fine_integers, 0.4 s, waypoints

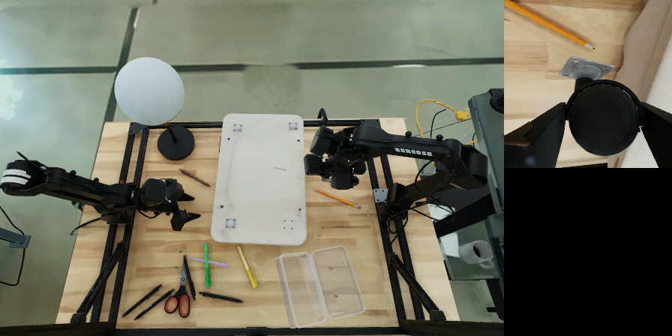R 102 -230 142, 14 16 -98, -7 99 15, 49. L 21 214 32, 10 -78 -62, 86 38 -35, 80. Camera -315 0 1023, 44 1 -90, -1 -100 -1
10207,-23027,14166,-947,29808,2411,4857,2108,21369,3176,11608,21541,-9683,7980

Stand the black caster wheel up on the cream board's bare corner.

443,-15527,16697,-3366,25396,1319,3006,2109,21373,3171,11609,21541,-9680,7980
